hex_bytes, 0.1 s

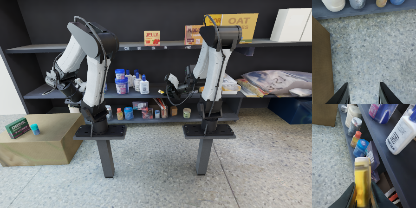R 52 367 838, -82 42 40, 25 -37 89, 16. L -364 391 723, 8 84 54, 99 -4 -10, 32. Camera 439, 0 46 89, 100 0 0

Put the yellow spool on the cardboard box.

8497A689386784B789E8E8278557F37B57DC845AB4
